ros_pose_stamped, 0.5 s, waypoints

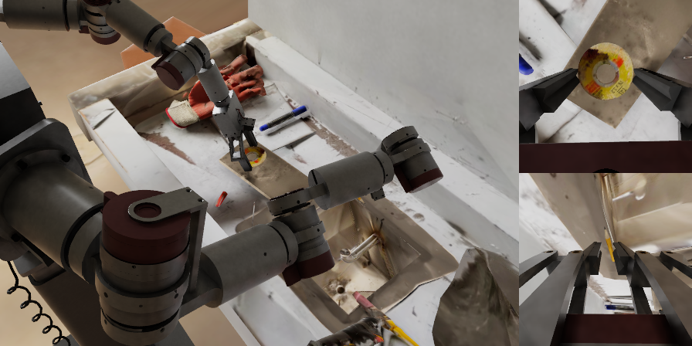R 613 -286 19, 21 31 -93, -95 30 -11, 18. L 465 -28 23, 24 -23 -94, -72 -70 -1, 76. Camera -30 -725 957, 39 52 -76, 80 -60 0
right_pose: {position: {x: 0.6126, y: -0.2861, z: 0.0185}, orientation: {x: -0.587, y: 0.787, z: 0.064, w: 0.178}}
right_gripper: {position: 0.0185}
left_pose: {position: {x: 0.4653, y: -0.0277, z: 0.0233}, orientation: {x: 0.908, y: -0.385, z: 0.157, w: 0.062}}
left_gripper: {position: 0.0756}

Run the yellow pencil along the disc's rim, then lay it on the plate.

right_pose: {position: {x: 0.6100, y: -0.2799, z: 0.0144}, orientation: {x: -0.630, y: 0.763, z: -0.006, w: 0.144}}
right_gripper: {position: 0.0297}
left_pose: {position: {x: 0.4653, y: -0.0277, z: 0.0232}, orientation: {x: 0.908, y: -0.385, z: 0.157, w: 0.062}}
left_gripper: {position: 0.0687}
